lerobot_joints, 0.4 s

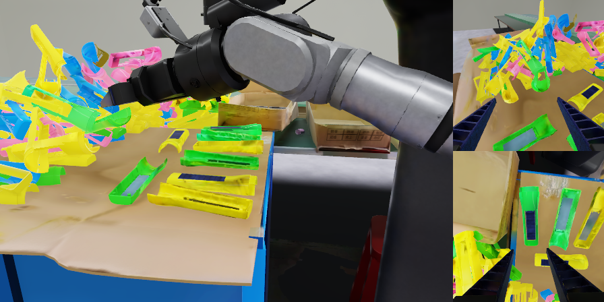R joints -98 -48 91 -78 82 -74 -63, 444 -150 121, -5 -8 -100, -43 90 -5, 56. L joints 13 12 0 -133 17 39 95, 434 217 157, 94 -16 -29, -16 -99 0, 103. Camera 25 683 261, 42 -85 -32, -90 -44 0
{"right_j1.pos": -98.1, "right_j2.pos": -48.4, "right_j3.pos": 90.6, "right_j4.pos": -78.5, "right_j5.pos": 81.6, "right_j6.pos": -74.4, "right_j7.pos": -63.5, "right_grip.pos": 54, "left_j1.pos": 12.5, "left_j2.pos": 11.6, "left_j3.pos": -0.5, "left_j4.pos": -133.1, "left_j5.pos": 17.3, "left_j6.pos": 39.3, "left_j7.pos": 95.0, "left_grip.pos": 100}

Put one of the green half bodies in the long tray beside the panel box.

{"right_j1.pos": -93.5, "right_j2.pos": -39.7, "right_j3.pos": 104.8, "right_j4.pos": -69.5, "right_j5.pos": 78.8, "right_j6.pos": -58.7, "right_j7.pos": -67.1, "right_grip.pos": 54, "left_j1.pos": 12.5, "left_j2.pos": 11.6, "left_j3.pos": -0.5, "left_j4.pos": -133.1, "left_j5.pos": 17.3, "left_j6.pos": 39.3, "left_j7.pos": 95.0, "left_grip.pos": 100}
